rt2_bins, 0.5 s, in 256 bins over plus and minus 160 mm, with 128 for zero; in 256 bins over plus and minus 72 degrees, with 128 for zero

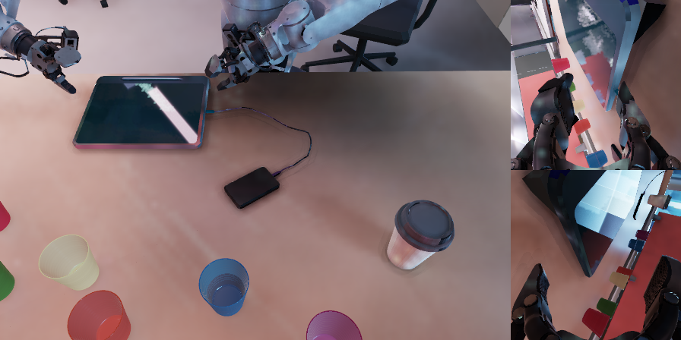R 226 -459 76, 30 82 -48, 12 47 87, 108. L 229 -104 73, 23 -87 -44, -11 43 -90, 43. Camera 966 4 597, -64 -1 -77, 0 100 -1

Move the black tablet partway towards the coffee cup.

0 130 137 98 128 128 128 167 132 117 99 128 128 128 167
